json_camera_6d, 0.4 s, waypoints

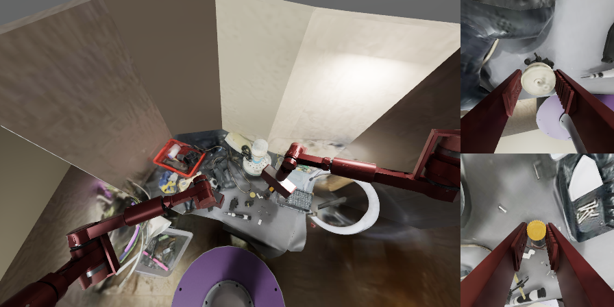R 224 192 846, 0 51 86, 69 62 -37, 21. L -109 250 805, -1 52 85, 93 33 -19, 38. Base. Camera 866, 1 -52 -85
{"right": {"position": [0.224, 0.192, 0.846], "rotation": [0.722, -0.596, 0.353, 0.692, 0.619, -0.372], "gripper": 0.021}, "left": {"position": [-0.109, 0.250, 0.805], "rotation": [0.375, -0.788, 0.488, 0.927, 0.326, -0.186], "gripper": 0.038}, "base": [0.000, 0.000, 0.000]}

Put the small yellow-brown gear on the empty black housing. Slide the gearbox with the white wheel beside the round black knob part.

{"right": {"position": [0.224, 0.191, 0.845], "rotation": [0.725, -0.590, 0.355, 0.689, 0.620, -0.376], "gripper": 0.010}, "left": {"position": [-0.099, 0.245, 0.805], "rotation": [0.061, -0.851, 0.522, 0.998, 0.059, -0.021], "gripper": 0.035}, "base": [0.000, 0.000, 0.000]}
